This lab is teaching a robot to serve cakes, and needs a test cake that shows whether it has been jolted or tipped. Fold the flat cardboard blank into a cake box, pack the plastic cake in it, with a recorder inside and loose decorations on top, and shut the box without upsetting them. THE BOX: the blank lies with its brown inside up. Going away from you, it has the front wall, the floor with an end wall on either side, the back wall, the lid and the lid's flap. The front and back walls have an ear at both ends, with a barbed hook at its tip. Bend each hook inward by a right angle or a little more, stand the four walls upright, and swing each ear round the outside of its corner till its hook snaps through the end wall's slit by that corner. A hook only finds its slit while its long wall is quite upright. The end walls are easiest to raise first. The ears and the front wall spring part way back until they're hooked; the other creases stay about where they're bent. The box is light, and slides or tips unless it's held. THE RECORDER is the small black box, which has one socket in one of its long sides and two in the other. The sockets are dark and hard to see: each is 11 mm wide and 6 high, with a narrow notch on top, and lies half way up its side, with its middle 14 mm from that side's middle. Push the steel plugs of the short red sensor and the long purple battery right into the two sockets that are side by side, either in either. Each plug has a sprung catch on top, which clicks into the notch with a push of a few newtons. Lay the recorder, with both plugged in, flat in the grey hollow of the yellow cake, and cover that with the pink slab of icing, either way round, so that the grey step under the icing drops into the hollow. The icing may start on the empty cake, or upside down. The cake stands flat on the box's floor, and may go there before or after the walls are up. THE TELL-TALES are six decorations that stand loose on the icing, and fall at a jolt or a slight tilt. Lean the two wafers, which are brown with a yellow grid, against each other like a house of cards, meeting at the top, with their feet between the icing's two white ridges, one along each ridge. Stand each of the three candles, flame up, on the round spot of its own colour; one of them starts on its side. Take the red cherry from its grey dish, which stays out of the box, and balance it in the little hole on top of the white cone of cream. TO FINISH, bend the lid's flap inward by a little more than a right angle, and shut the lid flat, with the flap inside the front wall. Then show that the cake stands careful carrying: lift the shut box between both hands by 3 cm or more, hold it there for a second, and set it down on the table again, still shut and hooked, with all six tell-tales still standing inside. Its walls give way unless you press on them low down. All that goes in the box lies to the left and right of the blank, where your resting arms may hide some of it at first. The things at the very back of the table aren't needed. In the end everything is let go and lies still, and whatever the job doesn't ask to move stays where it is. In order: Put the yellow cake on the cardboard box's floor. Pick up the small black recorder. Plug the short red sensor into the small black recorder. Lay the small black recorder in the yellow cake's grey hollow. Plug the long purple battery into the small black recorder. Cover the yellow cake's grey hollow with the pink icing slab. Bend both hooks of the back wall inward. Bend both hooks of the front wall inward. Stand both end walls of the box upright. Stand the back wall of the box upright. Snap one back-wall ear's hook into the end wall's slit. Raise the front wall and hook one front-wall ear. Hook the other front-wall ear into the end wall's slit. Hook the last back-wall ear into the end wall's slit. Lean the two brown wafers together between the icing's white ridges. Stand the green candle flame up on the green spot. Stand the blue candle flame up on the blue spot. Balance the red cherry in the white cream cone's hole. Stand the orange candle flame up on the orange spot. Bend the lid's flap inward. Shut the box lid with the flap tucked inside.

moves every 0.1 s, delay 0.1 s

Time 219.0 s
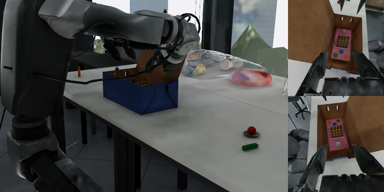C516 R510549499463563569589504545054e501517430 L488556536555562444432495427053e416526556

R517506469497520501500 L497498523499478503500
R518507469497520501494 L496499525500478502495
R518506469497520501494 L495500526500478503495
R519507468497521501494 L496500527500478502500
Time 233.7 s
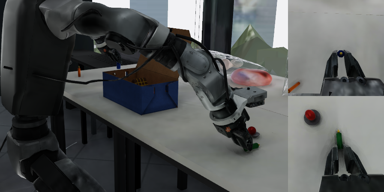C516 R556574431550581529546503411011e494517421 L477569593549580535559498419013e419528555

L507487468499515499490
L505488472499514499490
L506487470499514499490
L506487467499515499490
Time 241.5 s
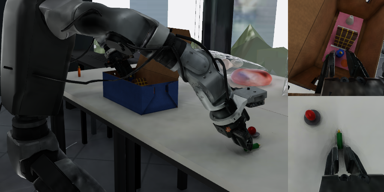C516 R556574431551581529546503411011e494517421 L491572528548580463443496418023e426527555

L502498501
L502498501
L501499501
hold
hold
L501499501
L501499501
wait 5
R498492502501499500491 L500494501
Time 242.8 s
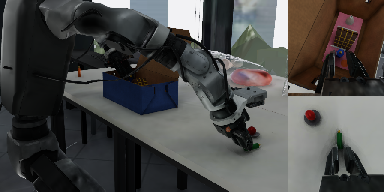C516 R556574431551581529546503411011e494516420 L491572528549579463443497418023e426526555

R497483504 L498489502
R491479514505495497491 L496484502
R489476519508493493491 L495482500
R486476529512490490491 L494475500
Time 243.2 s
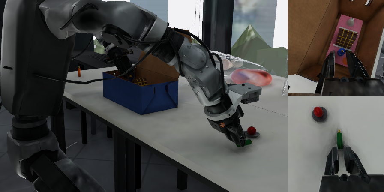C516 R551572433547582533549506413011e492513419 L490568529550579464443499418023e425524556

R485475536514489489491 L493469500
R491478528511492490491 L494474500
R490478527511492490491 L492474495496502502500
R487478528512491490491 L491471493494504501500
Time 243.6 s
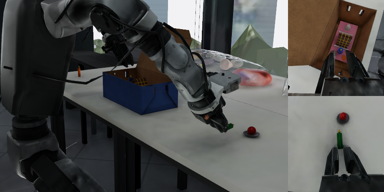C516 R544568442547574549560514421011e489507416 L489559530550579464443499418023e424519557

R487479525510492491491 L491472493494504500500
R488480524510492491491 L490471489492506500500
R488481522509492491491 L489467485490508500500
R486481523510492491491 L488462483488510499500
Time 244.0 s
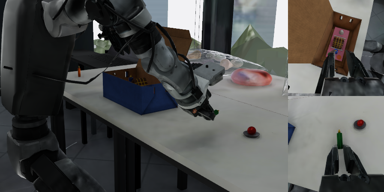C516 R537564450546564562568519430011e487504416 L486548528548576456438494422023e423515558

R492484517507494493491 L491473488491507500500
R490484518507493493491 L491472487491507499500
R486483521508492492491 L490467486489508499500
R483482523509491491491 L489465486488508499500
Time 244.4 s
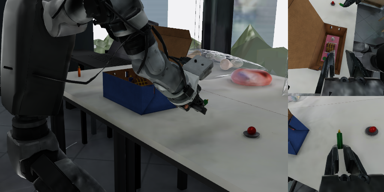C516 R532560456544554572575522438011e487503416 L483538522545570444430488429023e422511558

R482480526511490491491 L493478491492505500500
R480479528512489490491 L497491496495502501500
R482482525510491492491 L499498499
R480483525510491492491 L499498499
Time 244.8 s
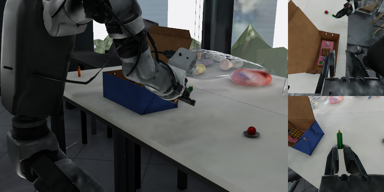C516 R524556464538542583584523450011e487504416 L481531520542565437426485435023e421509558

R478482527511490492491
R480483525511491493491
R480482525511491492491
R478482527512490492491
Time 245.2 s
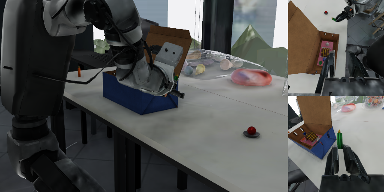C516 R517552472530529591590523463011e487507415 L481531519542565436426484435023e421509558

R480483525511491493491
R479481526511490492491
R477478528513489491491
R479480526512490492491e498518498
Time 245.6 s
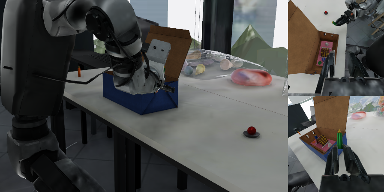C516 R510549480521516596595521476011e488512415 L481530519542564436426483435023e421509558

R479479526512491492491e498520499
R478479528512490492491
R481478526512490491491
R479480524511490492491
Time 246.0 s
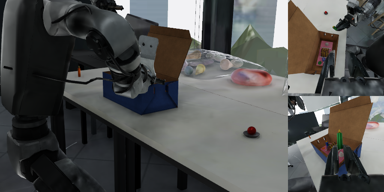C516 R502545489510502599598517490011e488520415 L481530519542564436426483435023e421509558

R477480526512490492491
R479482523511491493491
R480483521511491494491
R482485519509492494491
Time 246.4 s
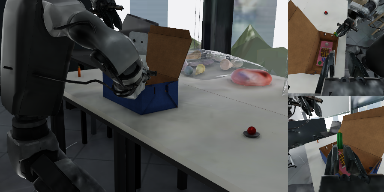C516 R495541497498489599599511503011e489528418 L481530519542564436426483435023e421509558

R484485518509493494491
R488489512507495495491
R490490509506496496491
R491491508505496497491
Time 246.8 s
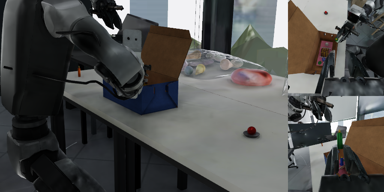C516 R490538503489481598599505512011e490534422 L481530519542564436426483435023e421509558

R492490508505497497491
R493491507505497498491
R494491506505498498491
R495491505505498498491
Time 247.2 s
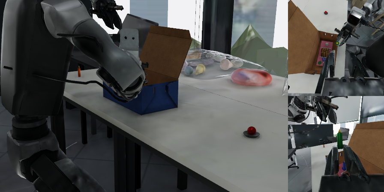C516 R487537506485478596599503516010e490536425 L481530519542564436426483435023e421509558

R494491505505497497491
R495491504504498498491
R496492502504498498491
R498493500503499499491
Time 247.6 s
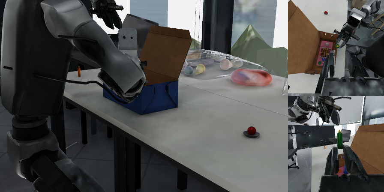C516 R486537508482476595598501518010e491538426 L481530519542564436426483435023e421509558

R499492500503500499491
R500492499503500499491
R499491499503500499491
R499491499503500499491
R499492499503500499491
R499492499503499499491
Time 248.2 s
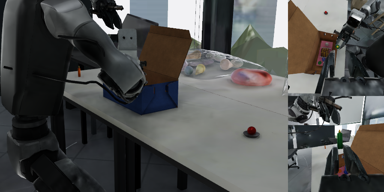C516 R486537508482476595598501519010e491538427 L481530519542564436426483435023e421509558

R499492499503499499491
R500492499503500499491
R500492499503500499491
R500492499503500500491
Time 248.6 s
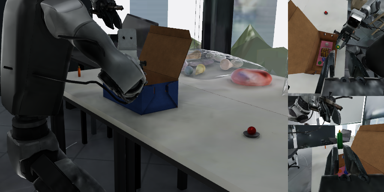C516 R486537508481476595598500519010e491538427 L481530519542564436426483435023e421509558

R500492499
R500492499
R500492499
R500492499503500499491
R500492499
R499494500
R500495500
R500496500
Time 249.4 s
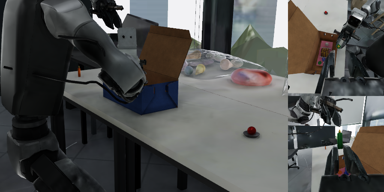C516 R485536508481474595598500519010e491538427 L481530519541564436426483435023e422509558

R500497499
R500497499
R500497499
R500497499
R500497500
R500498500
R500498500
R500498500 L504506496498500501500
R500498500 L507511493497500501500
R500498500 L507513491496500502500
R500498500 L505509493497500501500
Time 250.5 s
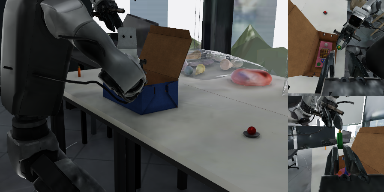C516 R485536508481474595598500519010e491538427 L482533518541564434426480435023e423510558

R500498500 L504507494
L504506494
L504506493
L503505493
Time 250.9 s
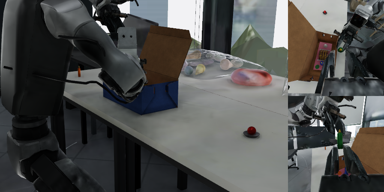C516 R486536508481474595598499519010e491538427 L484535516541563434427479435023e425513558

L502506493
L502506494
L501504496
L500502497
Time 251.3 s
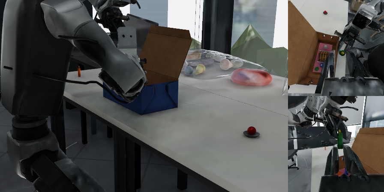C516 R485535508481474595598499519010e491538427 L485537514541562434427479435023e427514557

L499501498
L499500498
L499500498
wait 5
L499500499499501500483
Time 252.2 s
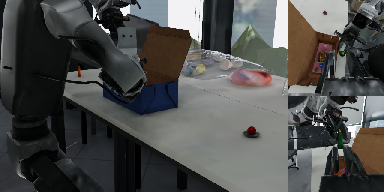C516 R485535508481473595598499519010e491538427 L486537514541562433427478435023e427514557

L500500499499500500483
L500500500500500500492
L500500500500500500494
L500500500500500500494
